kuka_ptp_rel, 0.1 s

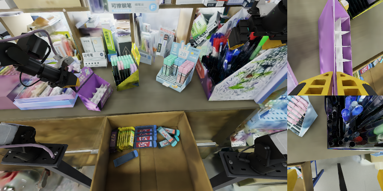R joints 15 78 98 -85 8 14, 275 -352 299, 45 -3 -89, -2 -100 2, 94. L joints -7 64 45 -43 28 -8, 251 292 135, 36 -51 -78, -20 -86 47, 2. Camera -149 -28 492, 69 5 -72, 5 -100 -2

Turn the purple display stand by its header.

L: PTP_REL {A1 1.17, A2 2.77, A3 2.13, A4 -2.27, A5 1.43, A6 4.92}
L: GRIP(1.6)
